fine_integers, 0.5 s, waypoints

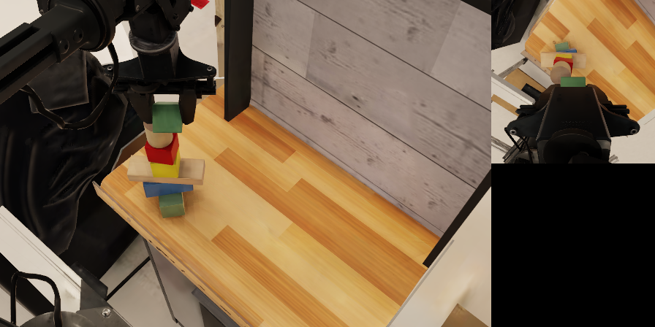R 235 77 198, 1 0 -100, 63 -78 0, 28. Camera 33 -195 597, 42 36 -83, 65 -76 0
23546,7726,19771,29603,10504,183,2848

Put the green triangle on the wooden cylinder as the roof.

23466,9864,18778,29603,10762,-145,0
